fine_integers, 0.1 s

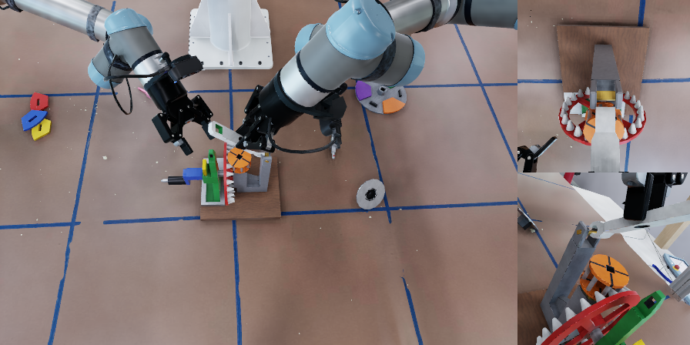R 479 -76 147, 71 49 -50, 70 -55 45, 86. L 527 12 252, -2 -50 -87, 100 -3 0, 26. Camera 863 -5 804, -43 7 -90, 7 100 4
47862,-7618,14744,-22632,-14688,-15516,8627,52714,1230,25190,19639,19014,-5219,2588

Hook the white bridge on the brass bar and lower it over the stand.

47862,-7622,14754,-22628,-14689,-15520,8678,52737,1603,24814,19640,19001,-5211,15
